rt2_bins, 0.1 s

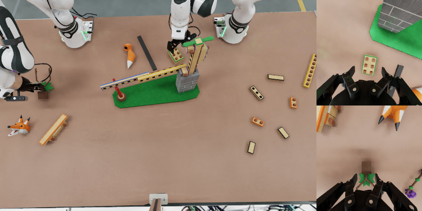R 400 -667 77, -20 1 -98, 3 -100 -1, 62. L 165 147 102, 3 4 -100, 57 -82 -2, 90. Camera 867 30 1046, -34 -1 -94, 2 100 -2

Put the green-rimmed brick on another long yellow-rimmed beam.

0 128 128 128 128 128 128 79 128 128 124 128 128 128 2
